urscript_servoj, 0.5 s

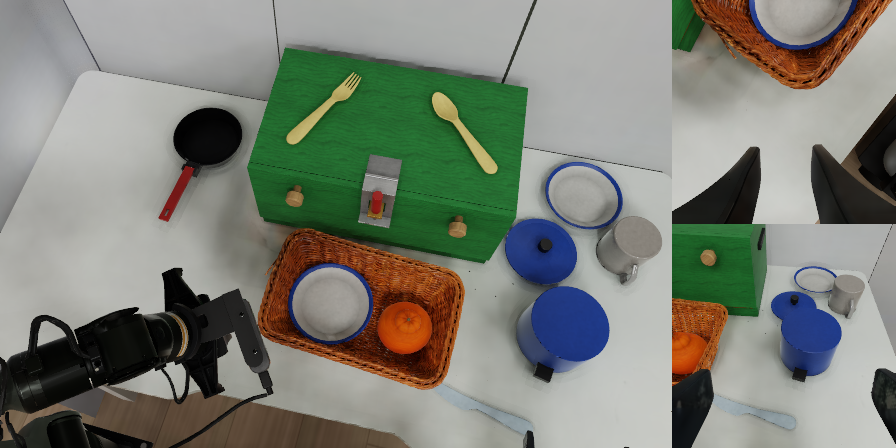R joints 3 0 -28 -3 59 -1, 118 -306 268, 88 -1 -47, 2 -100 5, 100. L joints -49 63 -43 17 54 2, 195 152 198, 38 -16 -91, -81 -53 -24, 30. Camera 12 -48 990, 42 8 -91, 20 -98 0
servoj([0.0596, -0.0020, -0.4953, -0.0460, 1.0379, -0.0208]) # right
rq_move(0) # right
servoj([-0.8505, 1.0935, -0.7569, 0.2907, 0.9369, 0.0417]) # left
rq_move(179) # left

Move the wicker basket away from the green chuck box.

servoj([-1.0215, 1.4103, -0.9359, 0.3554, 0.9342, 0.0744]) # left
rq_move(178) # left
